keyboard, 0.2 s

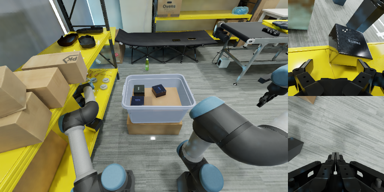R 675 537 441, 0 100 0, 91 0 41, 1. L -547 949 679, 57 58 -58, -37 -45 -82, 85. Camera 1240, -1 72 69, 100 2 0

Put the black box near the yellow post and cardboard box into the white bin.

R> x1 L> d24 r1 s1 k7 e4 j8
